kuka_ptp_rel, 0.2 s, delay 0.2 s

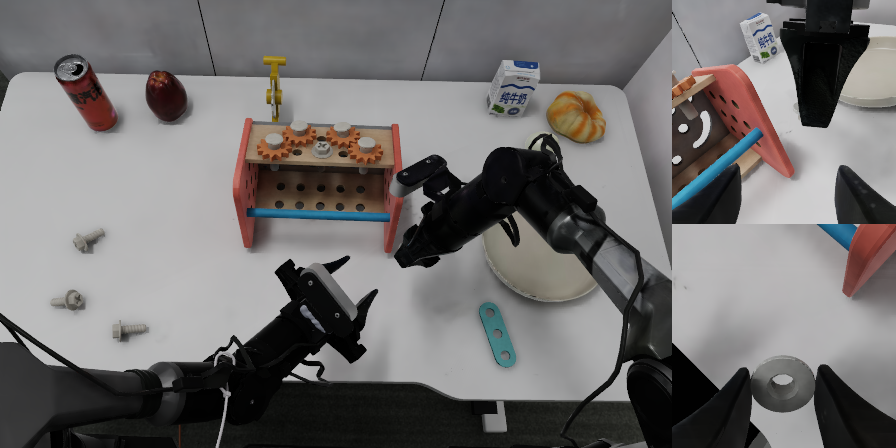R joints 22 97 -67 24 62 -29, 279 -121 153, -4 38 -92, 63 -71 -32, 32. L joints -72 94 -37 -50 -40 46, 225 -40 176, 70 -60 -38, -70 -68 -23, 48. Camera -2 -5 851, 41 -1 -91, 3 -100 3

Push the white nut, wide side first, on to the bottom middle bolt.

R: PTP_REL {A1 0.66, A2 -0.06, A3 -0.36, A4 0.35, A5 0.62, A6 -0.10}
R: GRIP(0.0)
L: PTP_REL {A1 -0.22, A2 0.88, A3 -0.66, A4 0.63, A5 -0.48, A6 -0.31}
L: GRIP(47.7)
